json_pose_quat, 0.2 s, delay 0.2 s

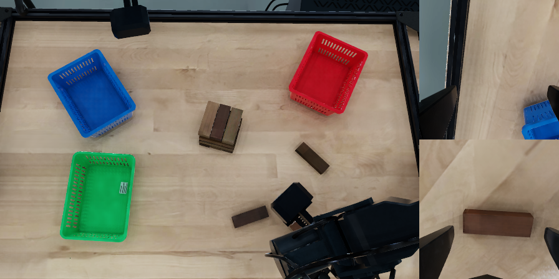R -99 -185 39, 1 -1 -100, 74 67 0, 79. L 313 145 112, 1 -2 -100, -98 -18 -1, 79. Camera -118 16 708, 29 -3 -96, -1 -100 3
{"right": {"position": [-0.099, -0.185, 0.039], "rotation": [0.004, 0.406, 0.914, -0.002], "gripper": 0.079}, "left": {"position": [0.313, 0.145, 0.112], "rotation": [0.003, 0.769, -0.640, 0.009], "gripper": 0.079}}

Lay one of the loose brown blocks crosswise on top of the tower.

{"right": {"position": [-0.099, -0.187, 0.026], "rotation": [0.003, 0.424, 0.906, -0.001], "gripper": 0.080}, "left": {"rotation": [0.002, 0.768, -0.640, 0.009], "gripper": 0.080}}
